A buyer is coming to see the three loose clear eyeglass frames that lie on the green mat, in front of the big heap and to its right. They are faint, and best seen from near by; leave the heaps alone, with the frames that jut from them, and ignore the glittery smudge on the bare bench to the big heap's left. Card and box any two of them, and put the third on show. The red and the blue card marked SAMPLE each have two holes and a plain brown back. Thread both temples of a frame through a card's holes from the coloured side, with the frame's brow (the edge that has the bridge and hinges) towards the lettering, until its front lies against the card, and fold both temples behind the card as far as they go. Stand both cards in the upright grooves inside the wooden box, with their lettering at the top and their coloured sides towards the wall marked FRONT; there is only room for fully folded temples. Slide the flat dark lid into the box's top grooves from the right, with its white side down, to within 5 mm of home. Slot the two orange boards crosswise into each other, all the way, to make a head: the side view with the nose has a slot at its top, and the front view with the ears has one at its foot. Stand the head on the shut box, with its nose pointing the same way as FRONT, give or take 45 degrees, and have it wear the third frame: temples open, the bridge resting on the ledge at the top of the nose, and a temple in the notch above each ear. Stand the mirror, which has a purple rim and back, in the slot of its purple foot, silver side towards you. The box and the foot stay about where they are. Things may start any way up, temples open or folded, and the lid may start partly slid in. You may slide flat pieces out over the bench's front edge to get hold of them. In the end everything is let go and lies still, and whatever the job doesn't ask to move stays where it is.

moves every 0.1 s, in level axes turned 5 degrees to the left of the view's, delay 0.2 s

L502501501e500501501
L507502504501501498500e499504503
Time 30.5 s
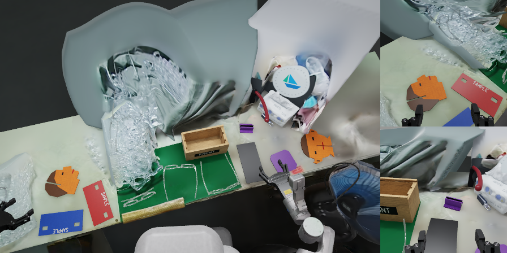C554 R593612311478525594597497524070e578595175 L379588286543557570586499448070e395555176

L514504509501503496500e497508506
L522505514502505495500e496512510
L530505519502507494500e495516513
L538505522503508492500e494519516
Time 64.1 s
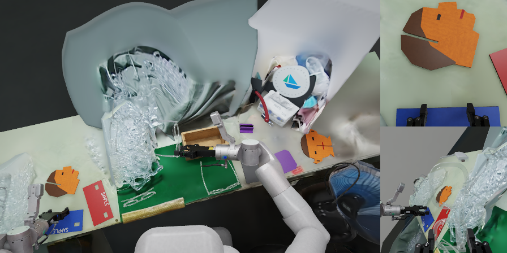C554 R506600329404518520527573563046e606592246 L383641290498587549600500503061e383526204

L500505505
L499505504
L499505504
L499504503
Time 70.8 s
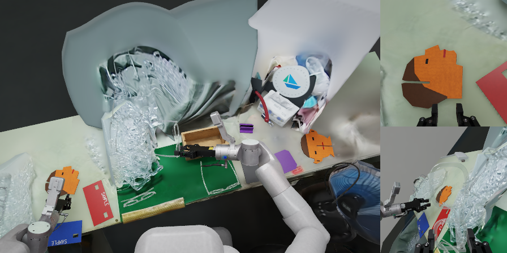C554 R506600329404518520527573563046e606592246 L397631311490566574592534482027e382526217

L552483528522499495500e494543516
L542478519523495493500e496543508
L528476509521491491500e499542501
L513475501519487489500e501537496
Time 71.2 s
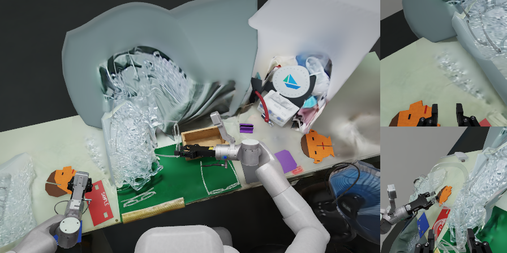C554 R506600329404518520527573563046e606592246 L414623322490541591593535494027e380539222

L502475496518486490500e502533490
L493482489514485491500e503530485
L486491484509486492500e503523484
L488493487507489493500e503515487
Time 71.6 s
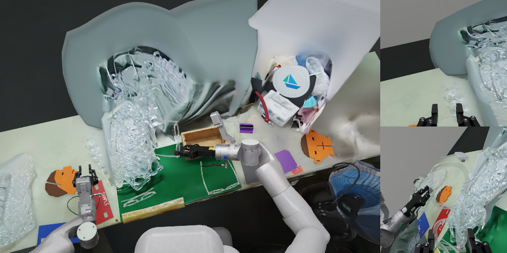C554 R506600329404518520527573563046e606592246 L415611322475517595596521521027e380552221

L491497490504493496500e502508492
L497500495501498498500e501503496
L499501498
L500502499
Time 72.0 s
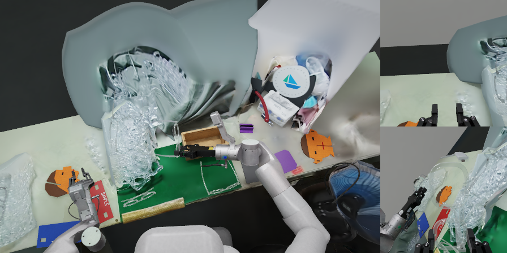C554 R506600329404518520527573563046e606592246 L411608319467512594594513531027e381557217

hold
hold
hold
hold
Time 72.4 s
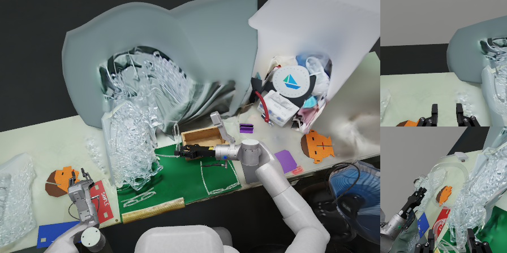C554 R506600329404518520527573563046e606592246 L411609319467513594594513531027e381558216

L501501499e501503498
L505501498501501501500e502508494
L511502497503503501500e504514489
L514503495503504500500e506519482
L515505492503504501500e509522476
L514505488504504503500e513524469
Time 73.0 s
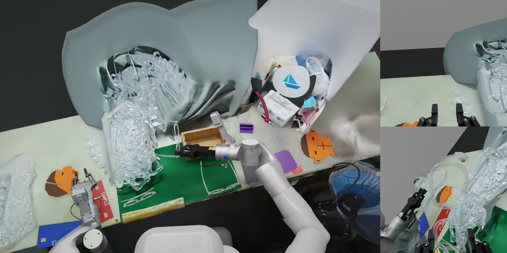C554 R506600329404518520527573563046e606592246 L416609318471509595595513527027e383563211

L511507484503503505500e517524462
L506508479502501508500e522522456
L501511474501500510500e527518451
L495515469498498513500e531512447
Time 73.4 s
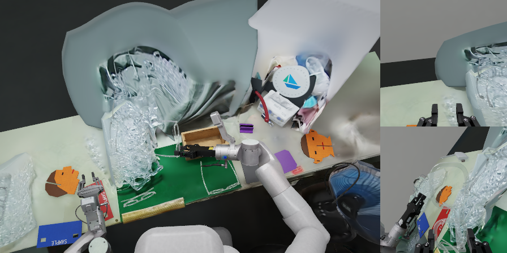C554 R506600329404518520527573563046e606592246 L422609312477500597596520522027e389571197

L489519464495497516500e535504445
L484522460493496518500e539497445
L480527455489495521500e542490447
L477530450486495522500e544483450
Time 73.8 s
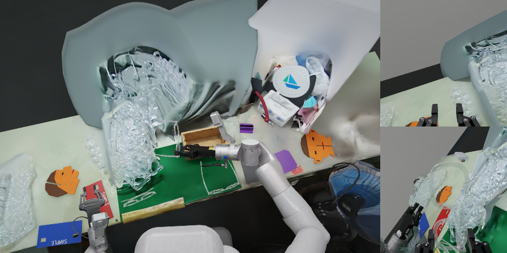C554 R506600329404518520527573563046e606592246 L421615300477498597588542521027e403574177

L474532446483496523500e545477455
L472532444481496522500e545473461
L471530442480495521500e543472468
L473527443480495519500e539472475
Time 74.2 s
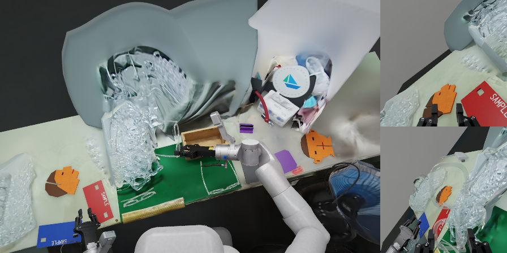C554 R506600329404518520527573563046e606592246 L412628277472513595565575509027e422565158

L475523446481496516500e534474481
L479517454484497513500e528477487
L483512463487498510500e521482491
L489507477492499506500e513489495
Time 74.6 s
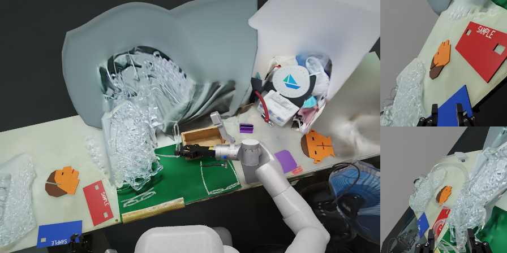C554 R506600329404518520527573563046e606592246 L404636259464527589549587493027e433558151

L494502490497499503500e505495498
L497500497
hold
hold
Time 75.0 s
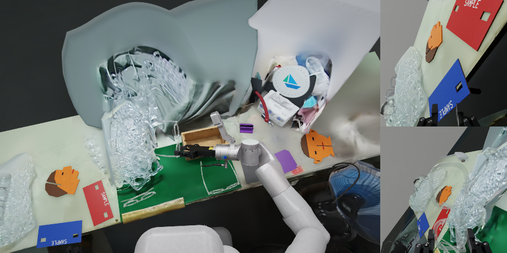C554 R506600329404518520527573563046e606592246 L401638254462531587545589488027e437555149

hold
L501504498502502506500
L503507497503504510500
L504510497503503508500
L503508499504503508500
L503508500504503508500
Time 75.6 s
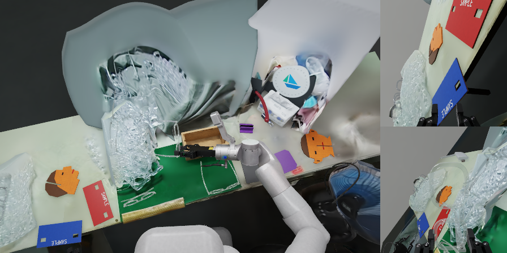C554 R506600329404518520527573563046e606592246 L402639253462524589534593489027e437558150

L503509500503503508500
L502507500502502506500
L501506501502501505500
L501505502503502506500
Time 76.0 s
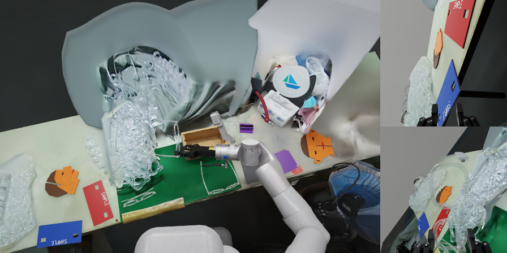C554 R506600329404518520527573563046e606592246 L403642252464516592523597492027e438564151

L501505502503502505500
L501505502502501505500
L501504503502502505500
L501504503502502504500e493508505
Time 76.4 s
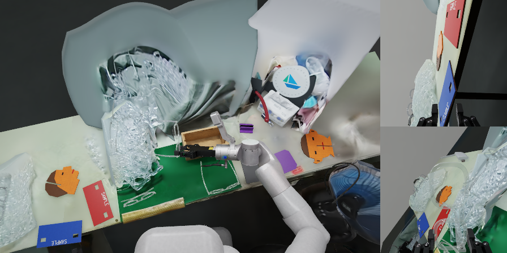C554 R506600329404518520527573563046e606592246 L404644252465510593515599495027e437569153

L500505503501501504500
L501505504501502504500
L501504504502502504500
L500504503502502504500
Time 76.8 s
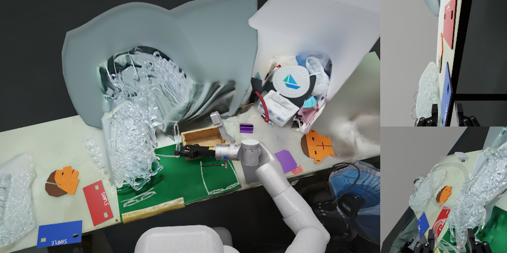C554 R506600329404518520527573563046e606592246 L404646253467506594508600497027e436572155

L501504503502501504500
L500504503502501505500
L501504504502502504500
L500503503
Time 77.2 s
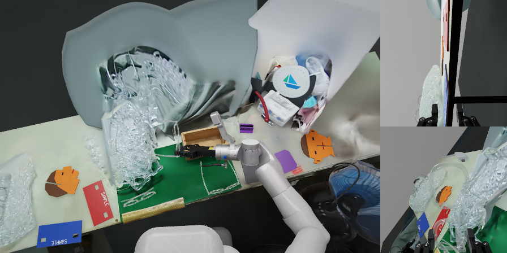C554 R506600329404518520527573563046e606592246 L404647254469501595501600499027e435576157

L500501502
hold
hold
hold
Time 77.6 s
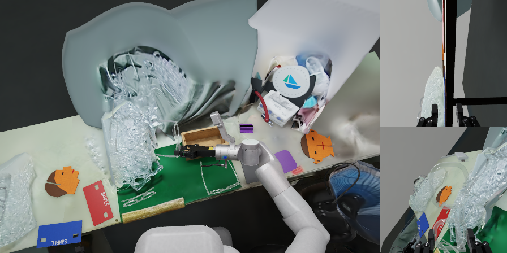C554 R506600329404518520527573563046e606592246 L404648255470500595500600500027e435577158

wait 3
L499500504
L498500507
L497499508
L497499508
L496499507
L497499506
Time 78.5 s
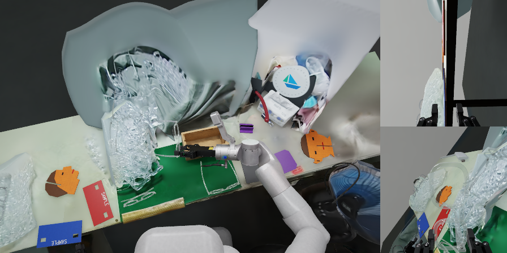C554 R506600329404518520527573563046e606592246 L404648257471500596501600500027e435578158

L497499505
L497499505
L497499505
L497499505500499501500
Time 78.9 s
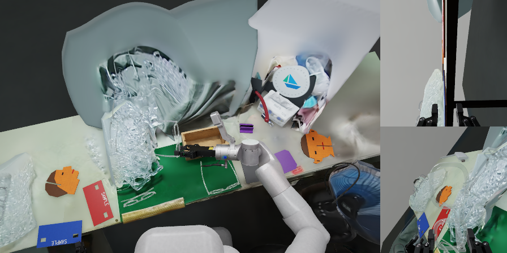C554 R506600329404518520527573563046e606592246 L403648259471500596501600500027e434579159

L497499505
L497498505
L497499504
L497499504
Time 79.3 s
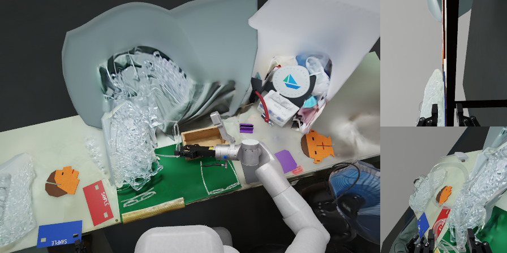C554 R506600329404518520527573563046e606592246 L403648261470500595500600500027e434580159

L497499505
L497499505
L497499505
L497499503
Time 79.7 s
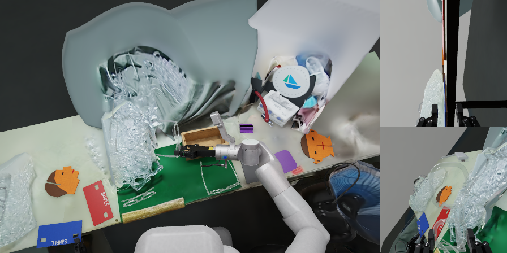C554 R506600329404518520527573563046e606592246 L402648263470500595500600500027e434580160

L498499502501500501474
L498499501500500501474
L499500500500500500485
hold
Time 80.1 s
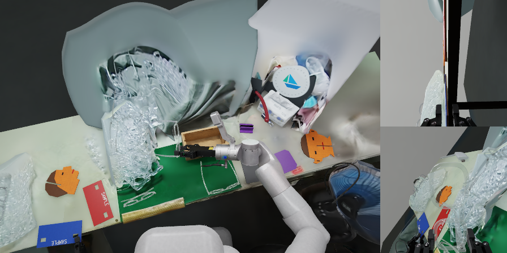C554 R506600329404518520527573563046e606592246 L402648264470499596500600500003e433581160

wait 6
R494499501504500498490e499499503
R479492506514500493490e495498510
R460477510528501489490e490496520
R442452510541501490490e486493528
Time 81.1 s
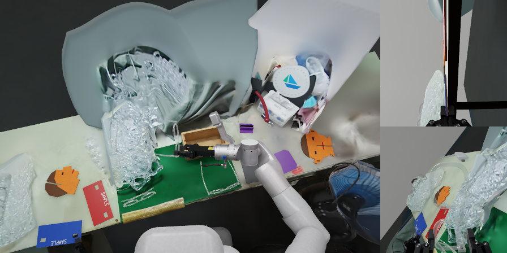C554 R502599331406523525534561572046e604591249 L402648264470499595500600500003e433581160

R432428501549500494490e483489533
R429405485552499499490e482486535
R433394465551498505490e482483534
R443396447545495510490e484483530
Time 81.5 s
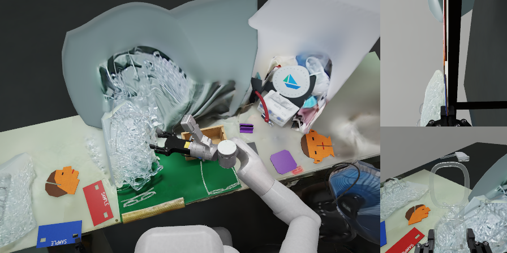C554 R480575333409512539540506591046e600588258 L402648264470499595500600500003e433581160

R460417443535494511490e487485523
R477448458521495508490e492490514
R490480480508497503490e496496506
R498495496
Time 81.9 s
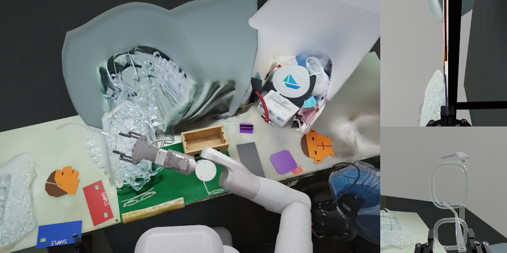C554 R463542314407481532537466586046e595583267 L402648264470499595500600500003e433581160

hold
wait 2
R500504504501502498490e500499501
R502520516502507493490e504495502
R507541533505513487490e508490504
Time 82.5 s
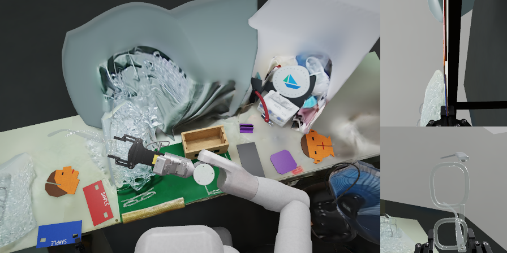C554 R463541313407480532537463585046e595581269 L402648264470499595500600500003e433581160

R517558549510520481490e513484504
R533566563514525476490e517479505
R551566570519528472490e520475505
R572558575525530469490e522472503
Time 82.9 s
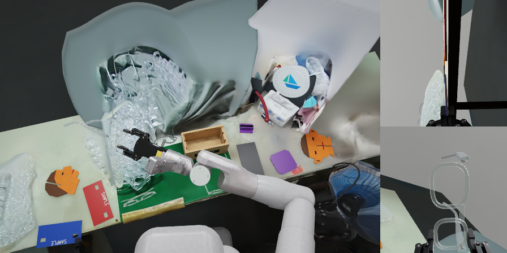C554 R469562332416496555546442567046e599576270 L402648264470499595500600500003e433581160

R588544572531530467490e524470501
R600524564536528466490e524468499
R602506550539524466490e524467496
R598490534541519466490e523468493
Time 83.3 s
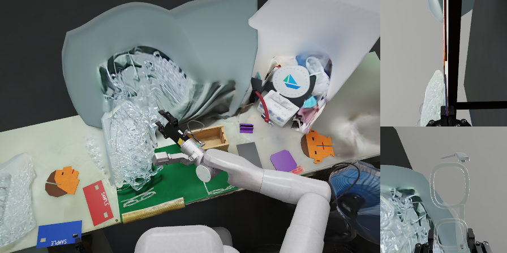C554 R508580362449493586524403506046e609564270 L402648264470499595500600500003e433581160

R586482516540514466490e522470491
R573480501537509468490e520472489
R558484490533504470490e518476488
R546489484528501472490e515480488
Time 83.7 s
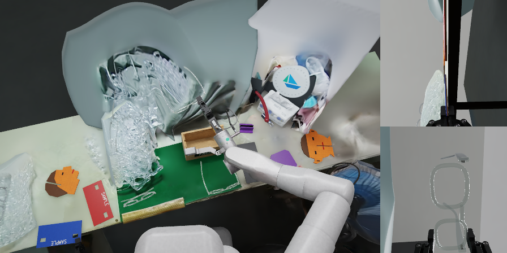C554 R536574367455468583481412456046e616554267 L402648264470499595500600500003e433581160

R535495483522499477490e512484490
R525498485515499484490e509488492
R515500491509499490490e505493495
R506499496504500496490e502497498
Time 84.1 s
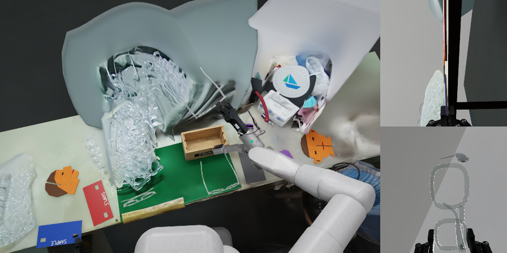C554 R551572360442459570457442431046e621547264 L402648264470499595500600500003e433581160

R502499500
hold
hold
hold
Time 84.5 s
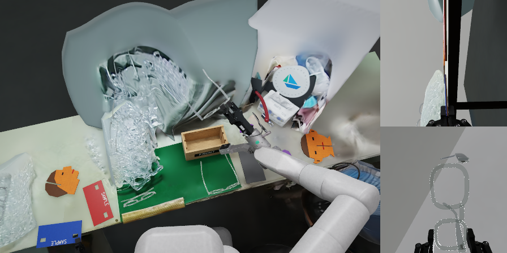C554 R552571359440459569455446429046e622546263 L402648264470499595500600500003e433580160

L500494499
L500488498
L501487498
L501487498
L501486498
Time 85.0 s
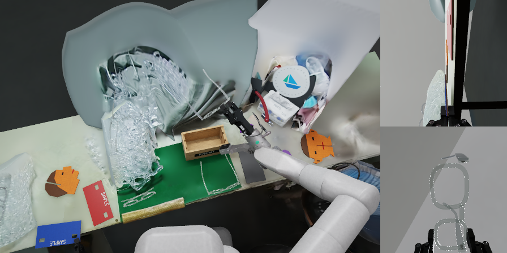C554 R552571359440459569455446429046e622546263 L402644263470499596500600501003e433578159

L500487498
L500493498
L500498499
hold
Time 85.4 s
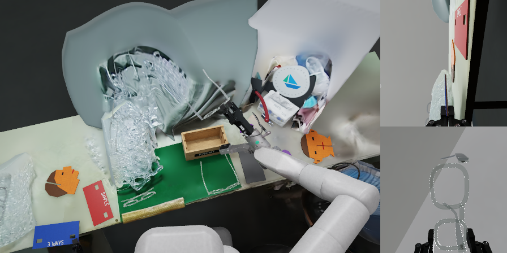C554 R552571359440459569455446429046e622546263 L402640262470499596500600501003e433575157

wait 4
L504495508503501499499e498503502
L514481530510504495499e492512509
L528458557521509490499e484523519
L541433576530514486499e476532530
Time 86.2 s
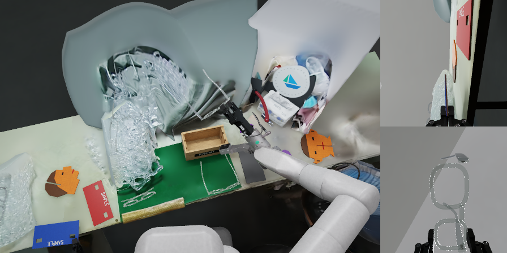C554 R552571359440459569455446429046e622546263 L404637266472496596503600505003e431577159

L549413579536517483498e470537540
L553395571539520481499e467536550
L553386556539523481499e466532556
L548384538538524481499e467525560
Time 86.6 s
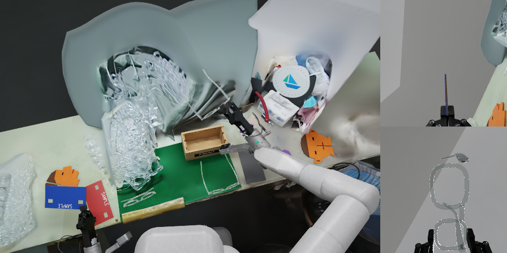C554 R552571359440459569455446429046e622546263 L421605295486456589531583546003e421588173

L541391520535523482499e469517560
L534405506530522485498e472509555
L526423497524520489499e477502546
L517443494517515492499e483498535
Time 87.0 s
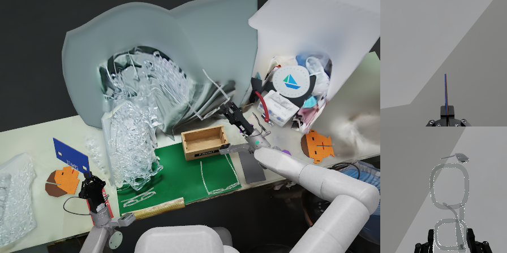C554 R552571359440459569455446429046e622546263 L438559305494419558569539561003e409596195

L510466495510509495498e489498521
L505486498504504498499e495499510
L502496500
hold
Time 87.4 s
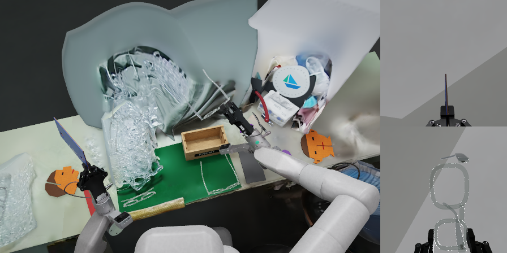C554 R552571359440459569455446429046e622546263 L442547303494413549577527557003e404596204

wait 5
L503501503500501502499e499500503
L512505513499502509499e499501509
L524511526498502517499e498502517
L530517539497501524499e497503525
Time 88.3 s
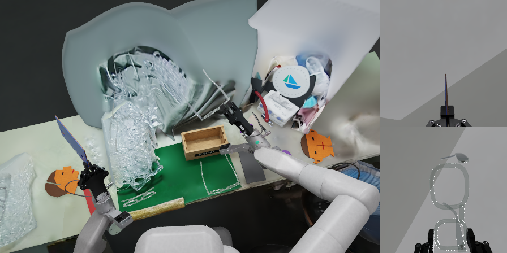C554 R552571359440459569455446429046e622546263 L446548307504414550576535555003e404596208

L532525552495500530499e496501532
L528534563494498534498e496499536
L518541571492496537499e496497539
L503546577490493538498e495493539
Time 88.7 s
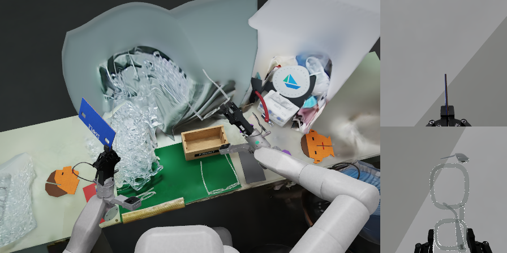C554 R552571359440459569455446429046e622546263 L460561329540429558551570550003e402596219

L484546580489489537499e495490539
L467544579488486534499e495487537
L453538572489485531499e495486534
L445531562489485526499e496485529
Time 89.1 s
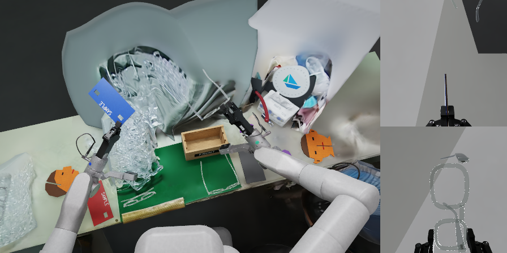C554 R552571359440459569455446429046e622546263 L453582361558469575500592539003e400592233

L444522549490486520499e497487524
L454514534493489515499e498489517
L471506520496493509499e499493511
L488502508499498503499e500497505
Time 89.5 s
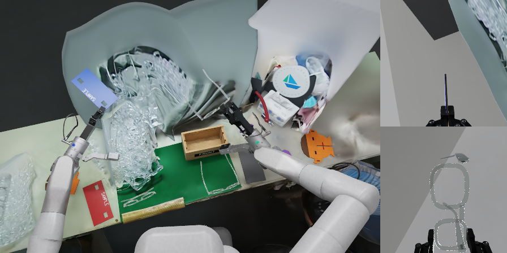C554 R552571359440459569455446429046e622546263 L434591378549493587470592525003e399588241

L498500502
hold
hold
hold
